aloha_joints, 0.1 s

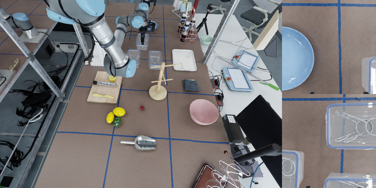R joints 26 -39 101 -105 108 74, 364 21 192, 0 9 -100, -4 -100 -9, 75. L joints -50 -87 -123 -99 -126 -52, 379 435 190, -1 -9 -100, -4 -100 9, 77. Camera 396 -1134 1002, -2 57 -82, 100 5 1
[-0.875, -1.514, -2.149, -1.736, -2.200, -0.903, 0.88, 0.450, -0.682, 1.765, -1.841, 1.884, 1.285, 0.86]

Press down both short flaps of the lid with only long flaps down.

[-0.924, -1.498, -2.174, -1.698, -2.231, -0.855, 1.00, 0.471, -0.703, 1.822, -1.881, 1.893, 1.269, 1.00]
